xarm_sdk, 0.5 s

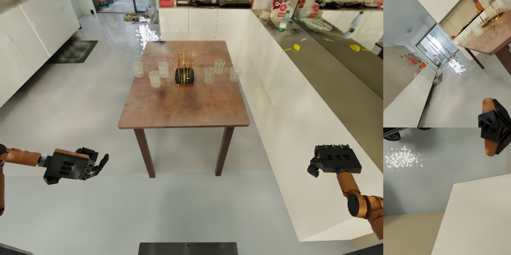R 553 -655 -7, -11 -13 -99, -60 80 -4, 105, tips -94 -59 160, -143 -170 148, -120 -193 146, -37 -90 42, -19 -109 35. L 578 496 59, 88 28 -38, 28 -96 -5, 105, tips -95 60 160, -143 171 147, -119 193 146, -37 91 42, -18 109 35. Base. Head 0 49. Camera 99 3 799, 67 -2 -74, -1 -100 2
right.set_servo_cartesian([552.9, -654.7, -7.0, -177.8, -9.5, -143.6])
right.set_gripper_position(595)
right.move_thumb(-93.6, -59.2, 160.3)
right.move_index(-142.5, -169.8, 148.3)
right.move_middle(-119.9, -192.7, 145.5)
right.move_ring(-37.5, -90.5, 42.2)
right.move_little(-18.9, -109.2, 35.3)
left.set_servo_cartesian([577.8, 496.0, 59.1, -171.8, -67.5, 8.8])
left.set_gripper_position(592)
left.move_thumb(-94.5, 59.8, 159.7)
left.move_index(-142.8, 171.2, 147.4)
left.move_middle(-118.9, 192.8, 145.5)
left.move_ring(-37.0, 90.6, 42.4)
left.move_little(-18.4, 109.1, 34.8)
base.move(0.0, 0.0, 0.0)
head.move(0.0, 48.6)

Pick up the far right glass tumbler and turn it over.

right.set_servo_cartesian([544.6, -507.2, 108.6, -179.1, 2.2, -122.0])
right.move_thumb(-93.4, -59.4, 160.2)
right.move_index(-142.7, -170.0, 148.3)
right.move_middle(-119.4, -192.2, 145.9)
right.move_ring(-37.6, -90.6, 41.9)
right.move_little(-19.2, -109.4, 34.7)
left.set_servo_cartesian([577.8, 496.0, 59.2, -171.8, -67.5, 8.8])
left.set_gripper_position(588)
left.move_thumb(-94.5, 59.2, 160.0)
left.move_index(-142.4, 170.7, 147.7)
left.move_middle(-118.4, 192.3, 145.8)
left.move_ring(-37.3, 90.8, 41.9)
left.move_little(-18.8, 109.3, 34.1)
